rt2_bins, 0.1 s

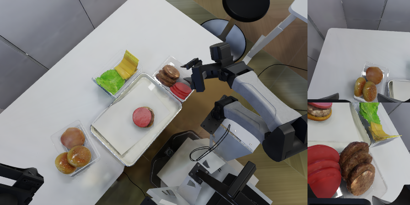R 243 -322 65, 69 43 -58, 72 -43 54, 54. L 347 300 297, 72 2 -69, 3 -100 0, 74. Camera 153 5 765, 15 -18 -97, -77 -64 0

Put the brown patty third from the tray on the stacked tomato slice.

0 131 130 125 128 128 127 63 128 128 128 128 128 128 0
